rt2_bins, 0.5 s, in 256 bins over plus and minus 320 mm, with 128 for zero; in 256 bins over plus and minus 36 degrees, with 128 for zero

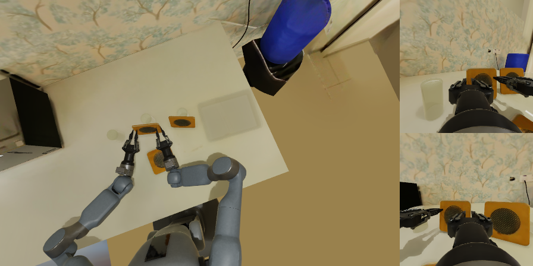R 593 -30 109, 99 13 -11, 13 -99 -4, 21. L 610 103 112, 92 -37 -11, -37 -93 2, 19. Camera 371 -217 1273, 12 -3 -99, -24 -97 0

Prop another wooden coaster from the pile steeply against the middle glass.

0 133 127 124 125 131 126 209 133 127 123 126 133 126 212
